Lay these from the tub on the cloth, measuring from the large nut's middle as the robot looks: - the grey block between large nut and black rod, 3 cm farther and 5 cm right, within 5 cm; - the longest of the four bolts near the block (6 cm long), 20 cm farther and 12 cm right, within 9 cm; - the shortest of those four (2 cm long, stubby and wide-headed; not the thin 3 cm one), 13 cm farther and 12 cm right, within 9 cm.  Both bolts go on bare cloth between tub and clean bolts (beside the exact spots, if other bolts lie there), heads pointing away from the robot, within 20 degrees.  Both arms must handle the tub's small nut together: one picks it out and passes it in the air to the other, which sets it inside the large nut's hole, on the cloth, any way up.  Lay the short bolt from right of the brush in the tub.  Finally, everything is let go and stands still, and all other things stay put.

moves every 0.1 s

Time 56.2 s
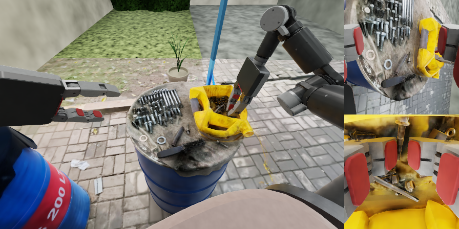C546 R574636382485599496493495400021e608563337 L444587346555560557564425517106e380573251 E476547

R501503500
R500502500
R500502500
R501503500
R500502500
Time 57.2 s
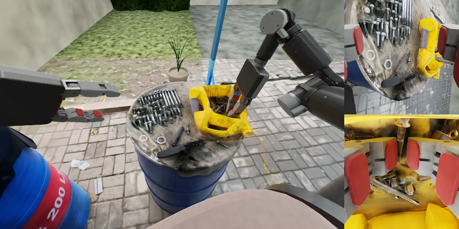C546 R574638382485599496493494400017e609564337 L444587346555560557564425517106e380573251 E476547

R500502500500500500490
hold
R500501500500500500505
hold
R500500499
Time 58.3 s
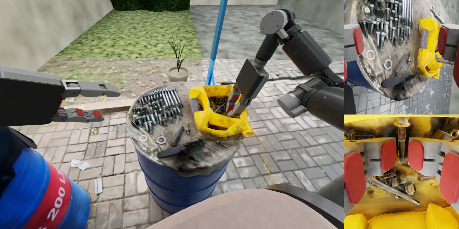C546 R574638382484599496493495400020e609564337 L444587346555560557564425517106e380573251 E476547

R501499500
R501501500
hold
hold
hold
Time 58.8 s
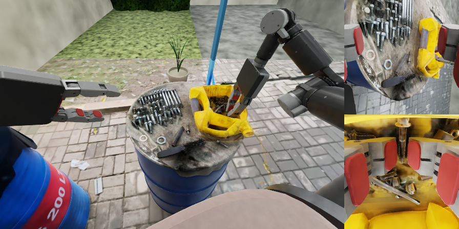C546 R574638382484599496493495400020e609564337 L444587346555560557564425517106e380573251 E476547

hold
hold
hold
hold
hold
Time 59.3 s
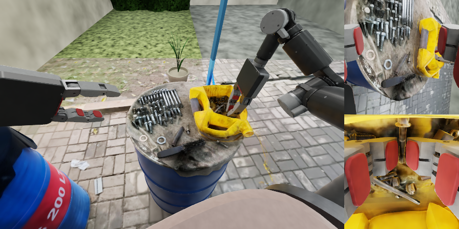C546 R574638382484599496493495400020e609564337 L444587346555560557564425517106e380573251 E476547

hold
hold
hold
hold
hold
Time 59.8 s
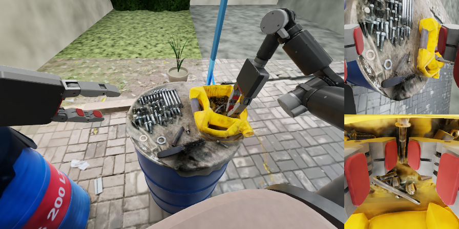C546 R574638382484599496493495400021e609564337 L444587346555560557564425517106e380573251 E476547

hold
hold
hold
hold
hold
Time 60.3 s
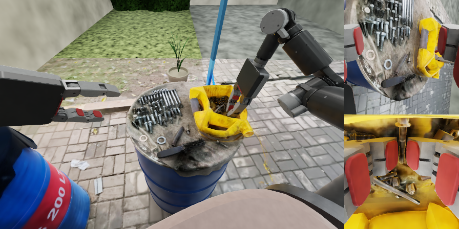C546 R574638382484599496493495400020e609564337 L444587346555560557564425517106e380573251 E476547

hold
hold
hold
hold
hold
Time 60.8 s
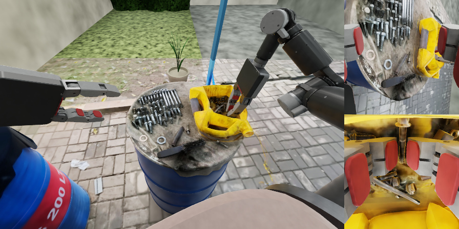C546 R574638382484599496493495400021e609564337 L444587346555560557564425517106e380573251 E476547

hold
hold
hold
hold
hold
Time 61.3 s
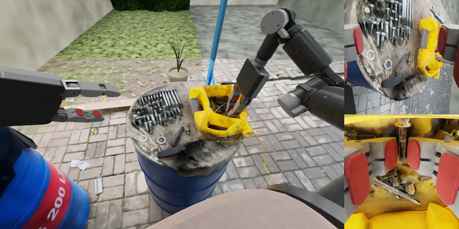C546 R574638382484599496493495400021e609564337 L444587346555560557564425517106e380573251 E476547

hold
hold
hold
hold
hold
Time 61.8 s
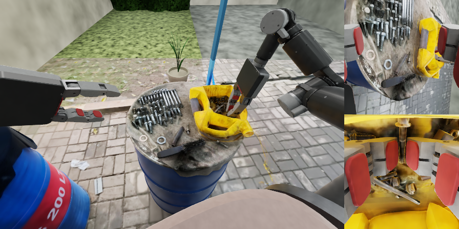C546 R574638382484599496493495400020e609564337 L444587346555560557564425517106e380573251 E476547

hold
hold
hold
hold
hold
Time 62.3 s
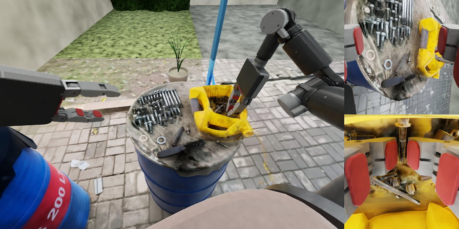C546 R574638382484599496493495400021e609564337 L444587346555560557564425517106e380573251 E476547

hold
hold
hold
hold
R500500499
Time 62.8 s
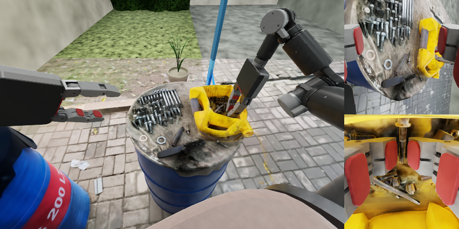C546 R574638382484599496493495400021e609564337 L444587346555560557564425517106e380573251 E476547

R501500498
R500499498
R500499497
hold
R501501500
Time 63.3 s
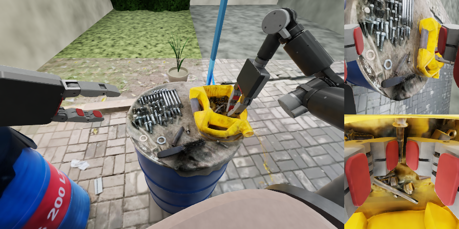C546 R574637381484599496493495400020e609565337 L444587346555560557564425517106e380573251 E476547

R500502501
R500501501
R501501501500500500488
R501502500500500500489
R500502499
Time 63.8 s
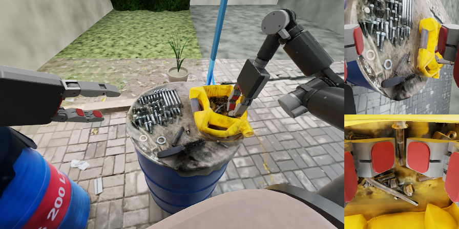C546 R575638381484599496493495400007e609565337 L444587346555560557564425517106e380573251 E476547

hold
hold
hold
R500501500500501500505
hold
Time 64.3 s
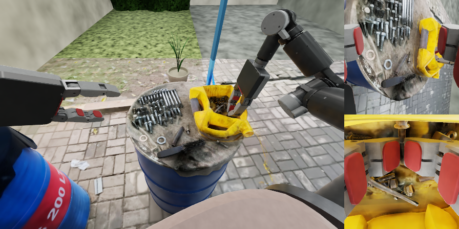C546 R575638381485599496492495400009e609565337 L444587346555560557564425517106e380573251 E476547

hold
hold
R501500501500500500512
R501499501500500500512
R500500501
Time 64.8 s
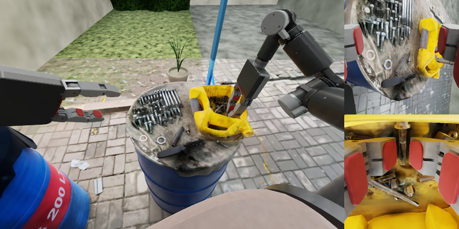C546 R575638381484599496492495400021e609565337 L444587346555560557564425517106e380573251 E476547

R500502501
R501503501
hold
hold
hold
hold
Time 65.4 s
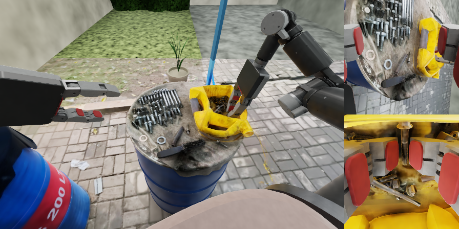C546 R575638382484599496492495400020e609565337 L444587346555560557564425517106e380573251 E476547

R500501499500500500489
R500502498500500500489
R500502498
hold
hold
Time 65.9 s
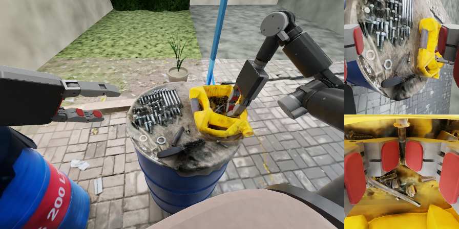C546 R574639382484599497492495400010e609565337 L444587346555560557564425517106e380573251 E476547

hold
hold
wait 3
R500497500
R499494500
R497491500
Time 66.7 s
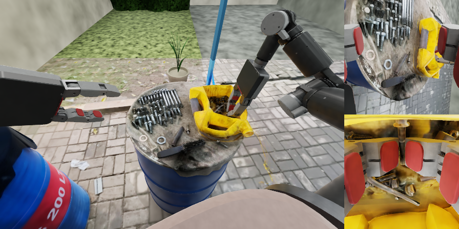C546 R574638382484599496492495400010e609565337 L444587346555560557564425517106e380573251 E476547

R496488500
R495486500
R495487500
R497492501
R499498501
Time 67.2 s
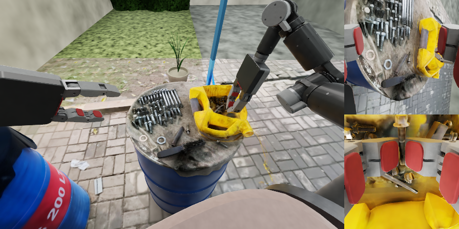C546 R572632382484599496492495400010e607560338 L444587346555560557564425517106e380573251 E476547

hold
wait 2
R499497500500499500500e498497501
R498491502500496500500e493490502
R497484504500494500500e488481503
R496477504500492499500e484473503
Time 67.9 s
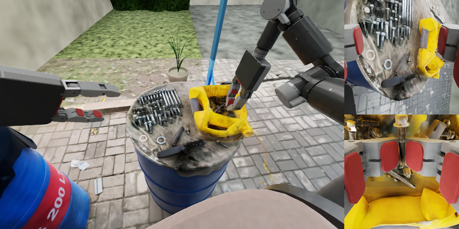C546 R571628383485599495499495400010e603555338 L444587346555560557564425517106e380573251 E476547

R497471503501490499500e481467501
R498467502501489499500e481464499
R500466499501490498500e481461496
R502469497501492498500e484465494
R503475496500493499500e487472494
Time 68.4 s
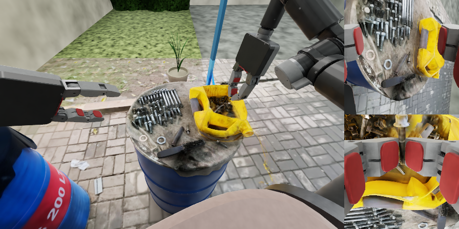C546 R572612382489599493517495402010e595539338 L444587346555560557564425517106e380573251 E476547

R502484497500496499500e491481495
R500494499e498494498
hold
hold
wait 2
R495501500500497499500e497501500
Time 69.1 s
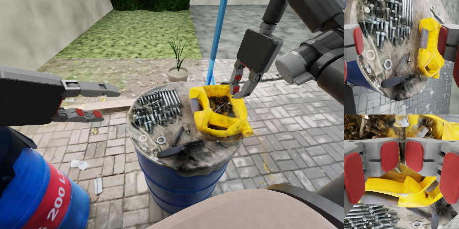C546 R572609381490599493520495402010e593534336 L444587346555560557564425517106e380573251 E476547

R483504500501490498500e485501500
R467506499503481495500e470499498
R452510498504474493500e455499494
R441513495505468491500e447502491 L500503500
R434511491505463490500e444502487
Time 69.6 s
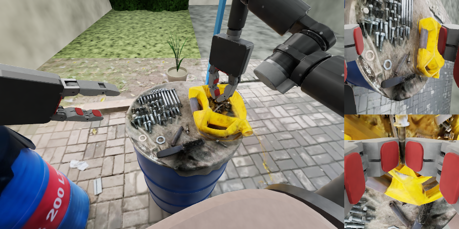C546 R548612380504600499560496420010e571532334 L442586346555560557565425516106e378571251 E476547

R430509488506461491500e443502481
R429506483506462492500e446500474 L500496500
R434505481507465492500e450499469
R443502480506470493500e457498468
R456500483504476495500e466497471
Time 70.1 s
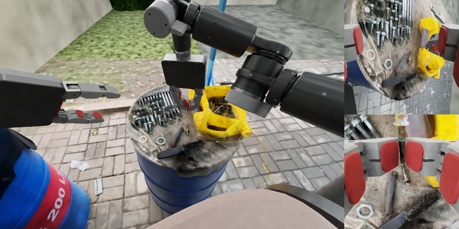C546 R516618372514598516595491471010e549537324 L444589345555561557565426517106e380574250 E476547

R473499488503486497500e480497480
R490499496501495499500e492497489
Re496497493
hold
hold
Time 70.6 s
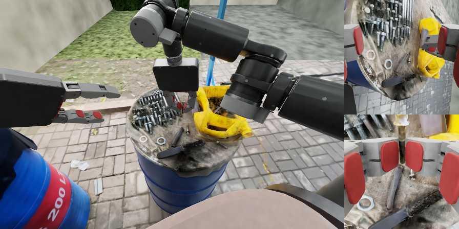C546 R512619370515597518597489478010e545537320 L444589346555561557565426517106e380574250 E476547

hold
R501509502e504510508
R504529507e510530518
R508545509e514544522
R507538505e512536516
R504518501e506516507
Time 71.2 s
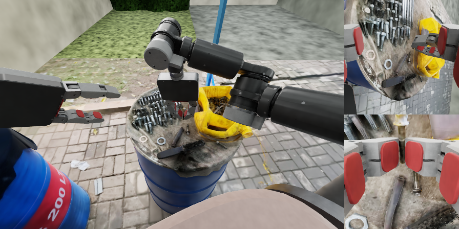C546 R514633373514597519597490479010e550551327 L444589346555561557565426517106e380574250 E476547

R501503501
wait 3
R500502500
R499504499
R500504500
R500504500
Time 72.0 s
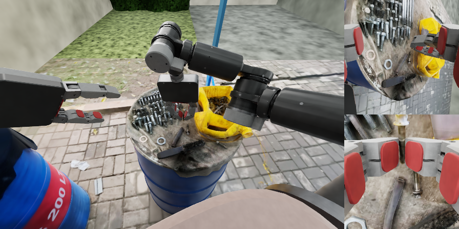C546 R514635373514597519597490479010e550553328 L444589346555561557565426517106e380574250 E476547

R500504500
R500504499e498509499
R500503499e498510499
R499503498
R500502500
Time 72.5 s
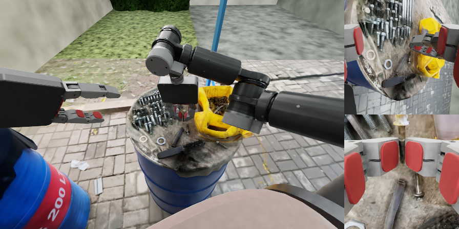C546 R514637373514597519597490478010e550556327 L444589346555561557565426517106e380574250 E476547

R500502500
R500502500
R500502500
R500502499
R500502499
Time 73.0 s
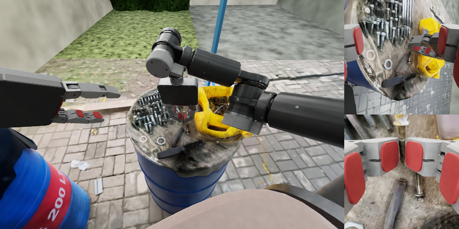C546 R514638373514597519597490479010e550557327 L444589346555561557565426517106e380574250 E476547

R500502500
R500502500
R500502500
R500502500
R500502500
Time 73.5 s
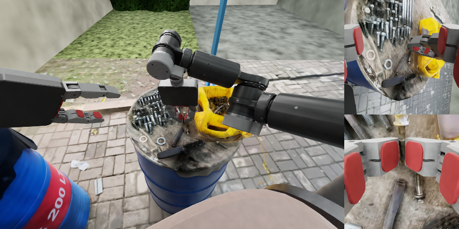C546 R514639373515597519597490479010e550558328 L444589346555561557565426517106e380574250 E476547

hold
hold
hold
hold
R500499500500500500514
R500498500500500500514
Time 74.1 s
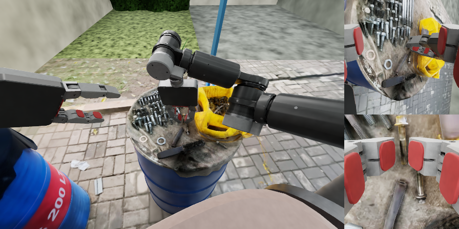C546 R514639373514597519597490479021e550558328 L444589346555561557565426517106e380574250 E476547

R500497500
R500497500
R500492500
R500486500
R500484501
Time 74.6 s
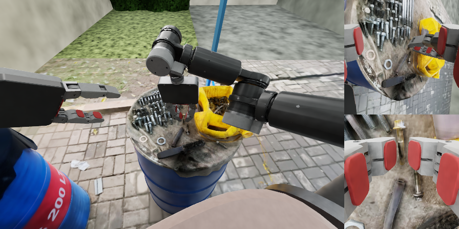C546 R514637373514597519597490478022e550556327 L444589346555561557565426517106e380574250 E476547

R500488500
R499489500500500500490
R499487500500500500488
R500488500
R500492500
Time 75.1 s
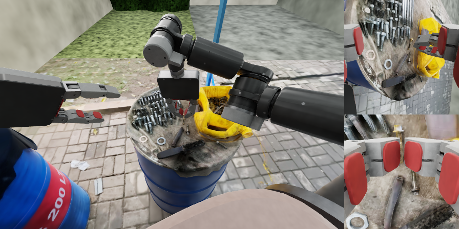C546 R514630373514597519597490478009e549551326 L444589346555561557565426517106e380574250 E476547

R500496500
hold
hold
hold
R509494501500505500500e505498503
R535481504498517501500e518492511
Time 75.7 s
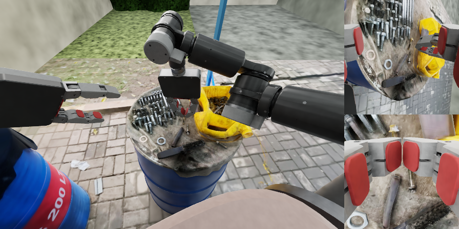C546 R518628373516597517595490472009e551549327 L444589346555561557565426517106e380574250 E476547

R562464505497530503500e534485519
R577452503497538505500e546481522
R578449499498538505500e549479518
R566454496499532505500e543480512
R542470496500519503500e528487506
